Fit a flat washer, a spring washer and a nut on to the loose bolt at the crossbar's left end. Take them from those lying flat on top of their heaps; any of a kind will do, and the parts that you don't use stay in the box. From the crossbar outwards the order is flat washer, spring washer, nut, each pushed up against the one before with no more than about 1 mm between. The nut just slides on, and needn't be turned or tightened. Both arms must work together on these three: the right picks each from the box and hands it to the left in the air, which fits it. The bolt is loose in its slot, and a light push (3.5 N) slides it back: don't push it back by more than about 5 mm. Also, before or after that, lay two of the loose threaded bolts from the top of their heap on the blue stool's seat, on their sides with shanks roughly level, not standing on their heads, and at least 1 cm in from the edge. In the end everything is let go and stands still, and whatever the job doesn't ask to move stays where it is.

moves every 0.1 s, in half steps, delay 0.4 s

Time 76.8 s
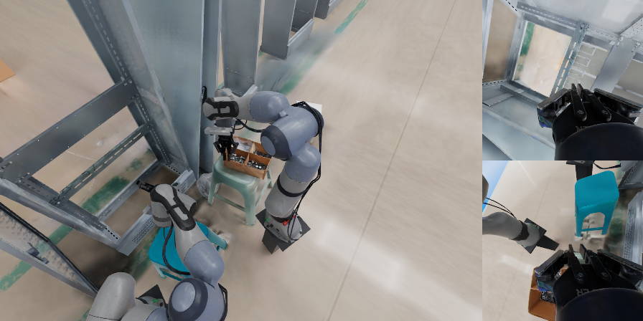C557 R482752413504580440408526530023e543642368 L370753380413520545467409477011e470698254

R567506523530488502500 L425514499488482506490
R575510528535488502500 L415516497487480508490
R561504521527490499500 L435512499488484506490
R562504519529488501500 L430512500488484506490
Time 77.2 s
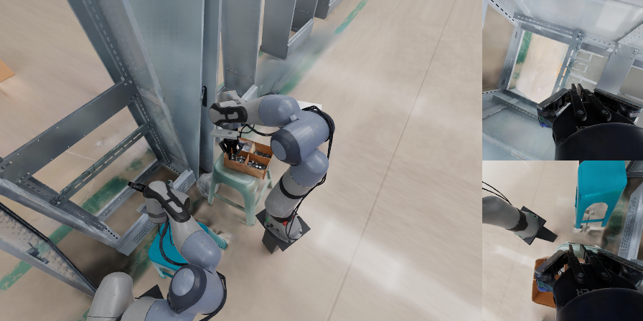C557 R489755416504587451407521530023e550641362 L358756379409521537470407478011e468698263

R566504524530488502500 L426510502487484508490
R573508529535488502500 L415512499487482508490
R560502522527490499500 L433508502489486509490
R561502521529488501500 L427510503489484509490e478532560
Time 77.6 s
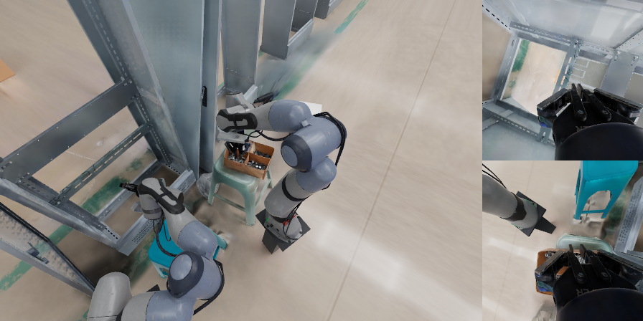C557 R497757419504593463406516530023e557641356 L347758379406520528473406478011e465699273

R563502525532488500500 L423508502489482509490
R570504529536486501500 L414510501488480511490
R558500521529488501500 L434508503490484508490
R560504520529488501500 L430512502490484508490
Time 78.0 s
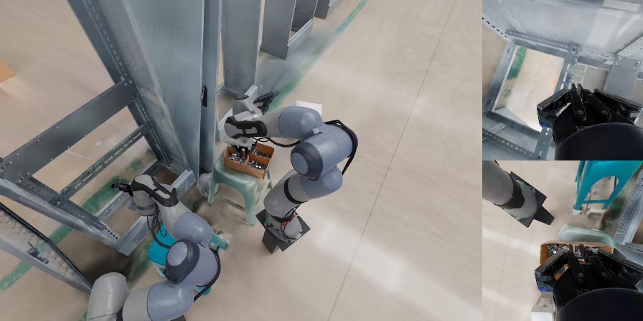C557 R505759422504597476405511529023e564643349 L335760378404520520476405479011e461700282

R562510524530488502500 L426512502490482508490
R569518531536488501500 L415512499489480509490
R557512523527490499500 L434510500490484508490
R546530518522490500500 L430512500490486508490
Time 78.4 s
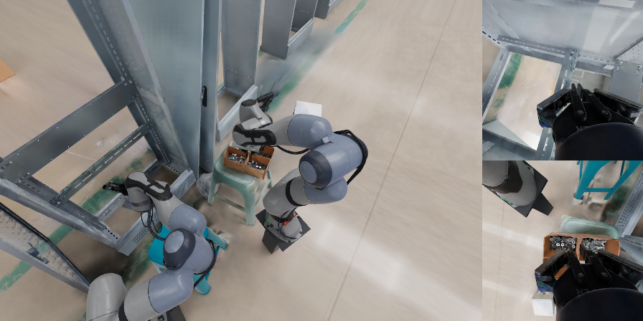C557 R512762424503599489404506527023e569645341 L324762378402518511480404480011e457703291

R535546520517490500500 L426512495491486506490
R534564524516490499500 L418514489490484508490
R530552521511492495500 L437510493491488506490
R525552520505494493500 L432512489492488504490
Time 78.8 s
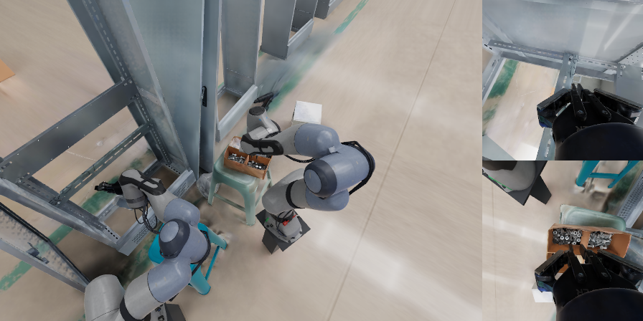C557 R519766427501600501403501525023e572647335 L312764377401515503484403482011e451706299

R520550524503494492500 L430514485492490504490
R518556527501494491500 L421516477492490504490
R519546525501494491500 L438514484493492503490
R518538523500494490500 L441516483493496503490
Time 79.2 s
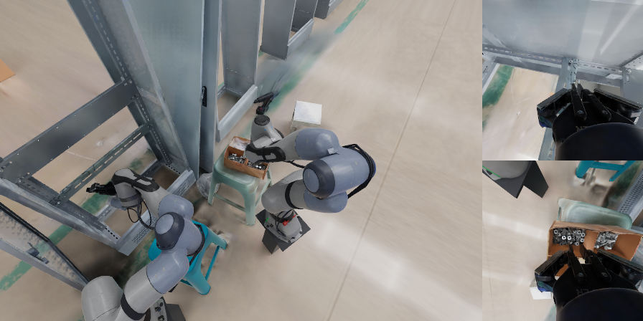C557 R521774427498600508403497524023e570646336 L301766375401513497487402483011e444710306

R517528521500494490500 L449514486
R516520523500494493500 L453512484
R516514523500496493500e487492540 L460510487
R516510523502496494500 L465506488
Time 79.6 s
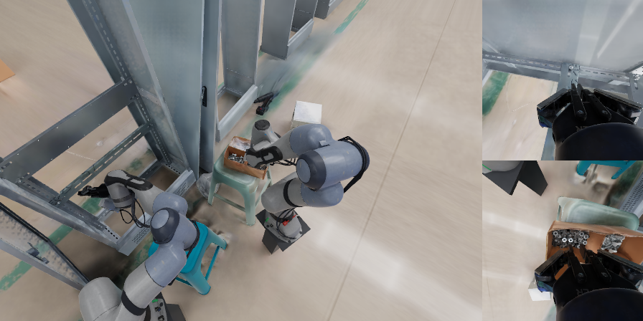C557 R521781428498600508403497524023e566644341 L291769371401512492489402484011e439713310

R511506522502496494500 L471504489
R505504521502496494500 L474502492
R503502517500494493500 L477500494e487508508
R503504517500494493500 L480498493e487504508
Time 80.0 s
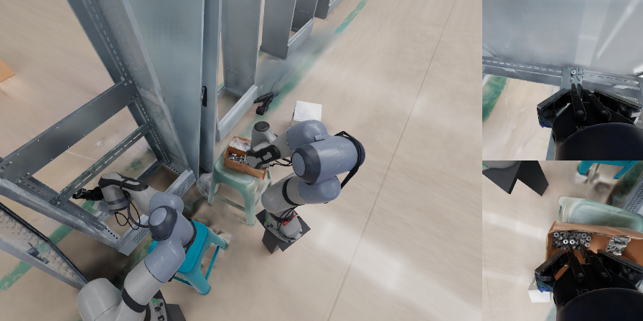C557 R523783428499600508403497523023e564643345 L285771368401512491489402486011e436716313

R503504517500494493500 L483496496
R503504517500494493500 L484498499
R503504517500494493500 L482498497
R505502518500494493500 L486498500
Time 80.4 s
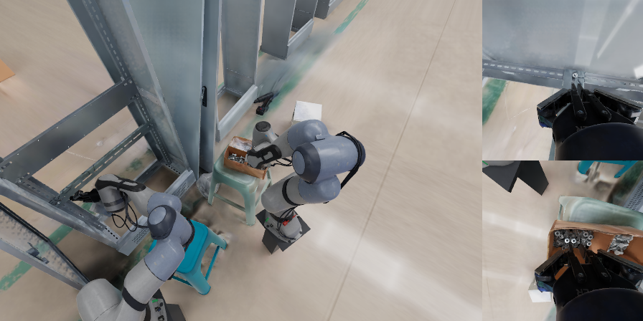C557 R523783429499600508403497524023e565643345 L281772366401512491489402486011e434718314

R503502517500498493500 L487496501
R501500516 L492494501
R501500513 L495494504
R501498513 L497494505
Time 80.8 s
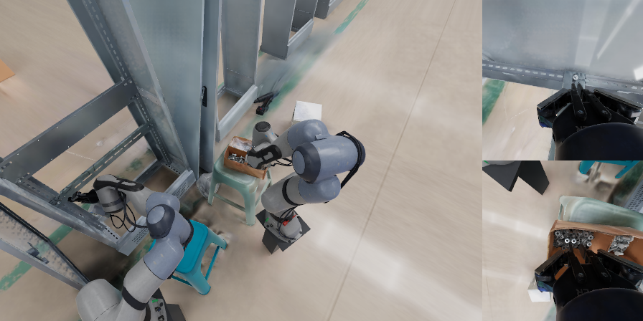C557 R523784429500600508402498521023e564643346 L280773365401512490489402486011e433718315

R501498513 L497494505
R501498513 L497494505
R499498512 L497494505
R500498510e502500511 L497492505
